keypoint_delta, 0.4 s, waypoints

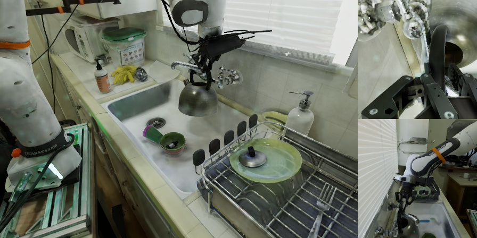R 101 328 827, -1 93 37, -92 14 -37, 31. Camera 682, -3 58 81, 100 5 0

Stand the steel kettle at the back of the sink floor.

R500507501476502494532494517
